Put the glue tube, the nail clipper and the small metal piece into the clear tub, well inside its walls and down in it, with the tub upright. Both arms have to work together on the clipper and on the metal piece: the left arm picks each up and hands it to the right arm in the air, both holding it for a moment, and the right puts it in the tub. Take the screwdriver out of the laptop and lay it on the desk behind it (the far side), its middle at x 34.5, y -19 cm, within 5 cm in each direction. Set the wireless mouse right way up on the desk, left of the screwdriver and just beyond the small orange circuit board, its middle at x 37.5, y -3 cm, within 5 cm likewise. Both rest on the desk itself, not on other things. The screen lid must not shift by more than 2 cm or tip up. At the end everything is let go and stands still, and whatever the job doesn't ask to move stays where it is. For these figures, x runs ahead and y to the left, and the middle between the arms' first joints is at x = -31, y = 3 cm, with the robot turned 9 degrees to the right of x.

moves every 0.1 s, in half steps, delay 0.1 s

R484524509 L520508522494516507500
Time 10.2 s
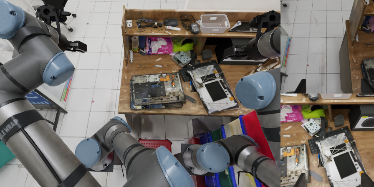C563 R596622351505588547600498493087 L428619359500586551600502497088

R468548517 L537518545488530513500
R445584529500498500489 L565530577478552522494
R427612538500498500489 L585540604472568528494
R414632543501498502482 L601546623468580534490
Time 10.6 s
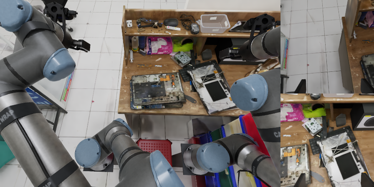C563 R593627353505588547600498493087 L432621364502588547599506485088

R406642546501498502482 L612550634465588537490
R403650547501498502484 L618554638464592538491
R403652547500498500486 L621554641464594540492
R401652548498498501485 L621556641464594540492
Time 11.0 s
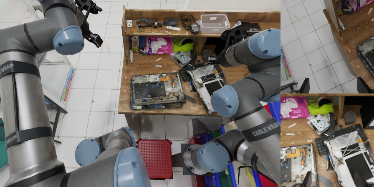C563 R582644359504588547600499494070 L444627379502594533586515451078

R401652548498498501485 L621556641462594539492
R401654548498498501485 L621556641462594539492
R403654547500498500486 L619556642462594539492
R405656549501498502485 L617558643462596539491
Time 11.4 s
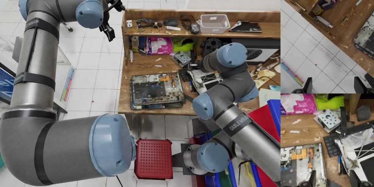C563 R570662365503588547600499495056 L459633396496598518557516420070

R410658549501498502486 L615560644462596541492
R419660550501498502492 L606566647464592538492
R429664550500498500493 L598570648465586537493
R445650546 L573582652474564527500
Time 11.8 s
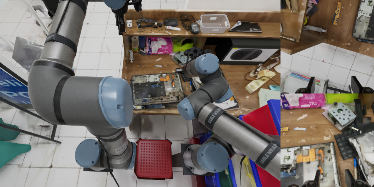C563 R559681371502588547600500495042 L472640413484599506519509402062

R458636540 L551592654483542517500
R472598528 L528590640491524510500
R483564517 L511586625495512504500
R490536508 L502562587496506501500
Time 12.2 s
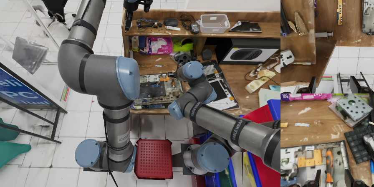C563 R553697376502588547600500496041 L479650431476597502497501400059

R497518503 L500542558
R498508501 L497524531
L498512516
R502496499 L499506507
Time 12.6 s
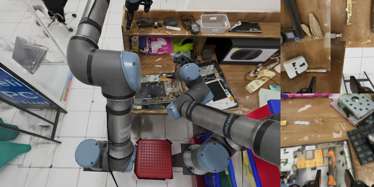C563 R552701377502588547600500496041 L479656440476597501495500400059

R502494499 L498504505
R502494499
R502494499
R500494500
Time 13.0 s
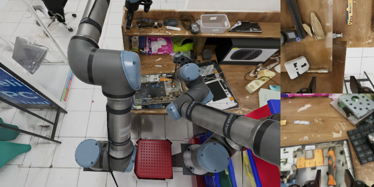C563 R553701377502588547600500496041 L479656441476597501495500400059

R500496500
hold
hold
hold
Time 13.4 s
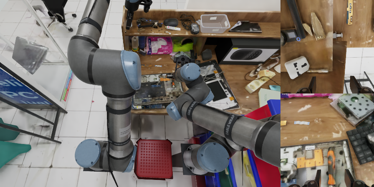C563 R553700377502588547600500496041 L479656441476597501495499400059

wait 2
R500534506 L493524494500500496500
R503566512 L487548490500500489500
R504586516 L484558491501500487500
R506596519 L482562492501500487500
R505592524 L484558493501500491500
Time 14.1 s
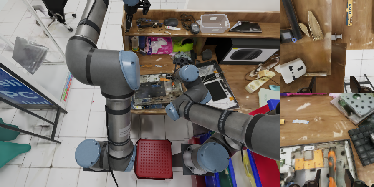C563 R553706379502588547600500496041 L478661440479598500495499400059

R505586528 L488552496500500494500
R503564523 L490546497
R502542516 L491542499
R502522510500500500460 L494530500
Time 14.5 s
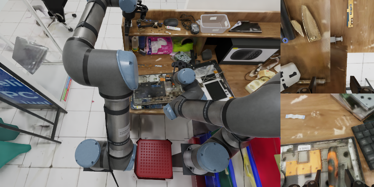C563 R553716381502588547600500496041 L476668439482598500495499400059

R501512504500500500460 L496520500
R501506502500500500460 L496510501
L498506501
R500502500500500500473 L498504501
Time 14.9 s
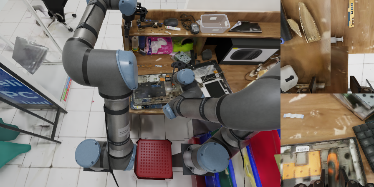C563 R553718382502588547600500496022 L476671439483598501495500400059

R500500500500500500485 L497504499
R500500500500500500485 L497504499
R499500498500500500485 L497504499
L497504499
L497504499
R501472497 L497504497
R500442500 L498504494
R496428532 L497504488
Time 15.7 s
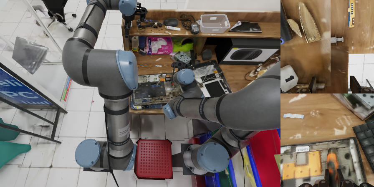C563 R553718382502588547600500496016 L476671439483598501495500400059

R489422569500502500490 L496504484
R482444606 L496504480
R478468634500506500490 L496502478
R476490651500506500490 L496502480
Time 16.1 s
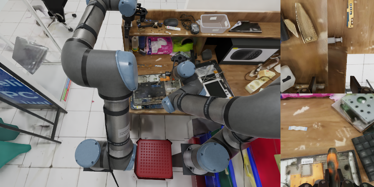C563 R552710389502588547600500496016 L476671438483599501495500400059

R474504661500506500490 L496502480
R475512663500506500490 L498504484
R475516663500506500490 L501504487
R478516644500506500490 L506504489
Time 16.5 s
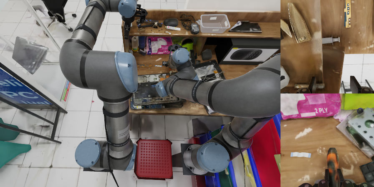C563 R549709408503588547600500493016 L476671436483599501495500400059

R480514628 L509504490
R486510589 L510504492
R492506557 L507502495
R496504532 L506500498
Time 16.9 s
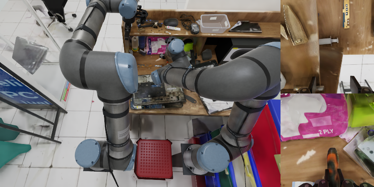C563 R546711424504588547600500491016 L477671435483598500495499400059

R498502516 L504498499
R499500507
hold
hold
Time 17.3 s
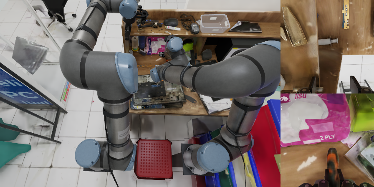C563 R546711426505588547600500491016 L477671434483598500495499400059

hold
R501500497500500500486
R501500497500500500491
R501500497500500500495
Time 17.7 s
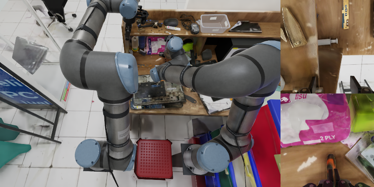C563 R546711427505588547600500491003 L477671434483598500495499400059

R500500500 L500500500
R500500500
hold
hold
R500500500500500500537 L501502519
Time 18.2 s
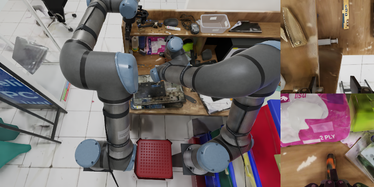C563 R546712426505588547600500491001 L477671434483598500495499400059

R500500500500500500537 L502502538
R500522500500502500537 L504502554
R498546501500502500537 L504506565
R498562501500502500522 L501506556
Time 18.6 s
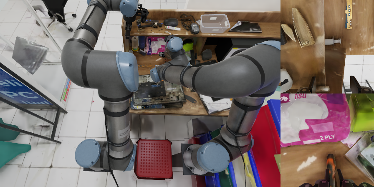C563 R546712426505588547600500491022 L478671438483598501495500400059

R498572501498502501507 L495506543
R499572498 L490508528
R499568498 L485508517
R499552498 L487506510
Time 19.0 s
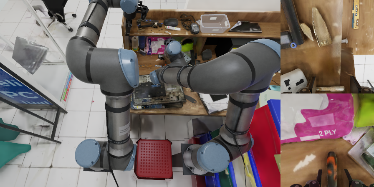C563 R546719427505588547599500490037 L477671443483598501495500400059

R499536498 L491506504
R502522499499502498463 L494506502
R502514499499500498463 L496506501
R502508499499500498463 L496506501
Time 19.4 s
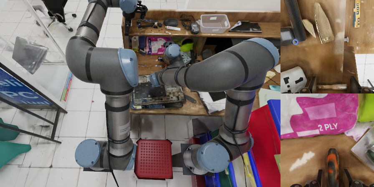C563 R546724426505588547599500490037 L476671444483598501495500400059

L498506501
R500500500500500500477 L498504501
R499498498500500500485
R499498498500500500485
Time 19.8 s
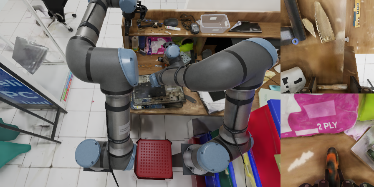C563 R546725427505588547599500489016 L476671444483598500495500400059

R499498498500500500485
R499476503
R499452507 L497500499
R498462516 L497500499500500500480
R496474527 L497500499500500500480
R496500523 L499500498500500500480
R498520518
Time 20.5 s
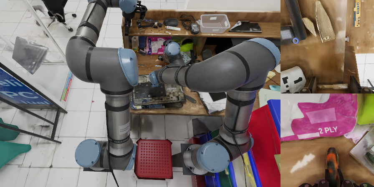C563 R545722428506589546599499489016 L476671445483598501495500400054

R500524511 L501496497500500500460
R500516506 L502496499500500500460
R500508504 L502496499500500500460
hold
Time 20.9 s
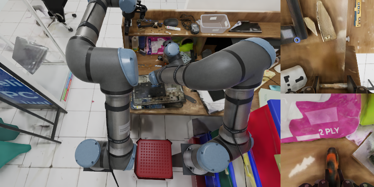C563 R545725429506589546599499489016 L476671445483598501495500400049

hold
hold
hold
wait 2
R500498500500498500519
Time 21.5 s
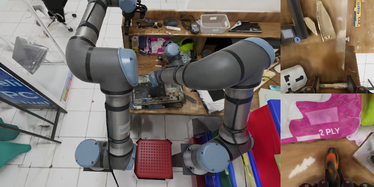C563 R545725429505588547599500489016 L476671445483598501495500400049

R500498500500498500519
R500498500500498500519
R500498500500498500519
R503496501500500500512
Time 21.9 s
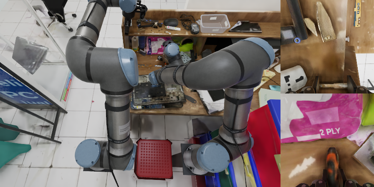C563 R545725429505588547599499490029 L476671445483598501495500400049

R501496502
R501496502
R501496502
R501496502
R499494503
R498496501
hold
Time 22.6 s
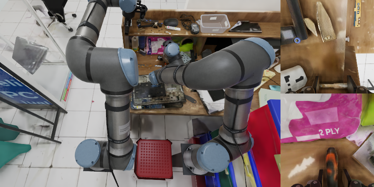C563 R545725429505588546599499490035 L476671445483598501495500400049

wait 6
R503470486 L510470498
R506440472 L519442499
R524402458 L552416490500498489490
R541372447 L581402483500496478490
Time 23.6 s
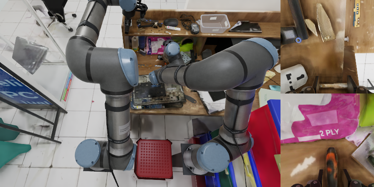C563 R545722428505588547599500490035 L477668445483598501495500400049

R561356443 L616414471502494461490
R576348442 L642428461500492446490
R578340447 L660442453503490436490
R574334453 L670450452502490430490
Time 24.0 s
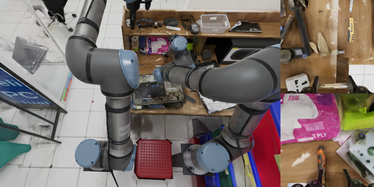C563 R553703421505588547599499490035 L491657441500600501498501400049

R556330467491492514500 L675456447502488428490
R539330480481486529500 L677458447503488426490
R516326496471474550500 L677458447503488426490
R497326508461468565500 L677458447502490424490
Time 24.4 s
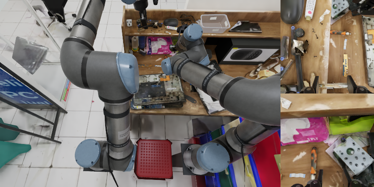C563 R558685418500590544600504492035 L510652436526597503503502400049

R478322520455462576500 L675458447503490426490
R464316529451460582500 L671458447503490426490
R456316537450458585500 L651462453502492435490
R454314540449460587500 L630466459501492444490
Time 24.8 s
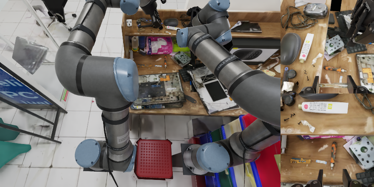C563 R555662420463591521593536505035 L533647429557582506509501400049

R457332539456464578500 L591476470500496461490
R462352534461470569500 L558484479500496474490
R475394525472480550500 L532492487499498486490
R485432517483488533500 L517496493500500494490
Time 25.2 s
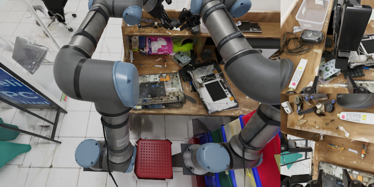C563 R550645424438578499578562508035 L543644426569572508511500401049

R494464511490494519500 L509498496
R499482507495496509500 L506498498
R500492504
hold
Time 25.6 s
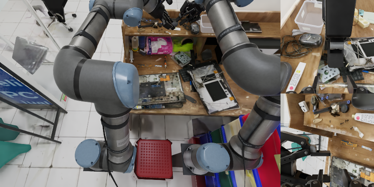C563 R549638426430571492571570508035 L544644425570571508511500401049

hold
hold
hold
hold
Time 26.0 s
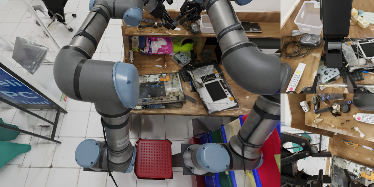C563 R549638426430571491570571508035 L545644425570571508511500401049

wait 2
R484518498
R466534496
R451544496
R440550496
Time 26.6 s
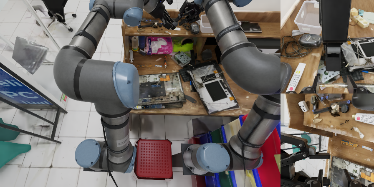C563 R548640426430571492570571508035 L545644425570571508511500401049

R451538496500500500466
R464526497500500500466
R480512497500500500466
R488504498
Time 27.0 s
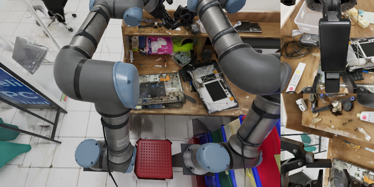C563 R542646426430571492571570507028 L545644425570571508511500401049

R495500498501500502480
R499500498500500500494
R499500498500500500494
R499500498500500500494
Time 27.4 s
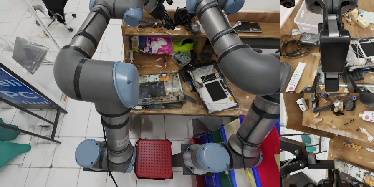C563 R541646426430571492570571508007 L544644425570571507511500401049

hold
L500498500502500499517
L500498500502500499517
R529482503501500497494 L476476499502500499517
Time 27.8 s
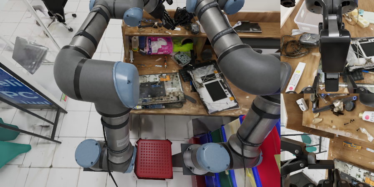C563 R541646426430571492570571508007 L544644425570571507511500401049

R558466509501502493494 L454454497500500500517
R600468525503504481494 L428456507491478506514
R635478537507506469494 L413466515481456512500
R659492547507508458494 L404494530471428520500
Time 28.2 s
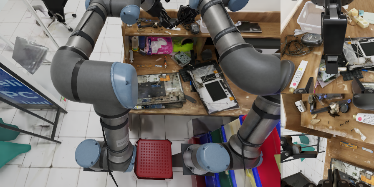C563 R547643427432573493573568508007 L540640426570571509513499401066

R673500551509508451494 L402520541461406526500
R681506555509510447494 L401538548456392530500
R686508555509510447494 L401548554455384533500
R688510556511510446494 L401552554453380534500
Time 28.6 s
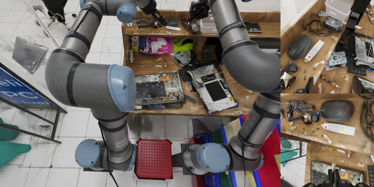C563 R567643433447585498585553507006 L528642430557580520547488413066

R688510556511510446494 L402554556454378536500
R688508556510510444494 L402558556452378536500
R688508556510510444494 L402560556452378536500
R686508557508510445494 L403560554452380536500
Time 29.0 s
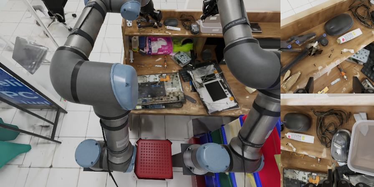C563 R589644440468595504595532505006 L516648437532591525585484450066

R686508557509510447494 L405558553454382536500
R664506549507508454494 L416552544459396532500
R642506543507508458494 L429544537465410527500
R598504530506504472494 L451532524476438520500
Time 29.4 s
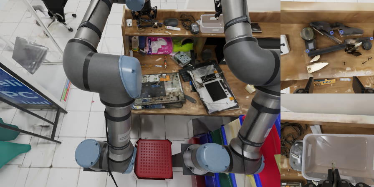C563 R611646447490599508599510502006 L505654444508598516600492498066

R562502521503502481494 L469522514484460513500
R534500510503502490494 L483514507490478508500
R517500506 L493508503495490504500
R508500503 L498506501
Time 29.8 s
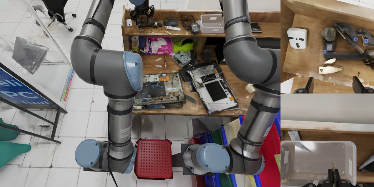C563 R620646449499599510600501500006 L500657446499600509598499520066

L500504500
L502504499
hold
hold
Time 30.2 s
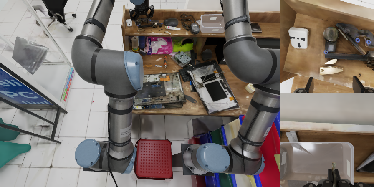C563 R621646450500599511600500500006 L500658446498600508598500521066

hold
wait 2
R491532499 L498522501500498500500
R482566498 L499546503500494500500
R478592500 L499560503500494500500
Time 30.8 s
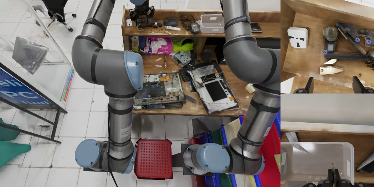C563 R621647450500599510600500500006 L500659446498600508598500521066

R477604501 L499566503500494500500
R484606502 L499564503
R489602504 L499562503
R493576505 L499546503
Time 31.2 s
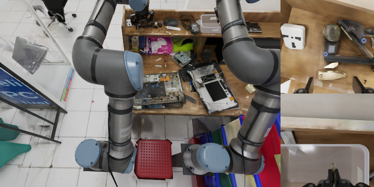C563 R619659450500599510600500500006 L500666446498600508597500523066

R497548503 L498530501
R496526501500500500514 L498518501500498500460
R498512501500500500514 L498508501500498500460
R498506501500500500514 L498504501500498500460
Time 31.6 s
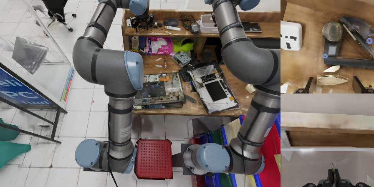C563 R619666451500599511600500500006 L500670447498600508597500523066

R498504501500500500514
R498504501500500500505 L500502500500500500460
L500502500500500500460
L500502500500500500460
